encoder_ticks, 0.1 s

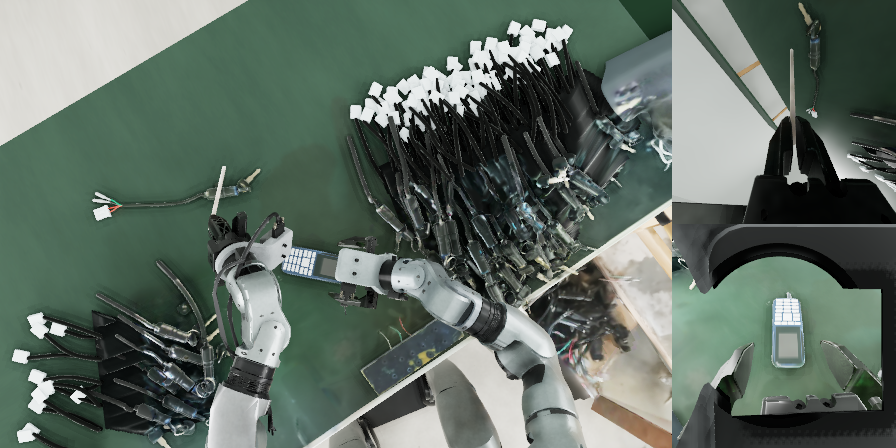R joints -57 -26 30 5 23 54 32, 350 2 55, 39 63 -67, 84 -54 -1, 78. L joints -91 41 -72 26 33 34 -52, 478 156 160, 77 21 -60, -63 37 -68, 5. Camera 291 32 992, 14 -6 -99, -37 -93 0
1394,1756,2393,2102,2310,2658,2407,78,1017,2518,1227,2348,2418,2434,1459,5

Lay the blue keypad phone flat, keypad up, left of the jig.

1334,1808,2434,2231,2284,2635,2422,78,1017,2518,1227,2348,2419,2434,1459,0
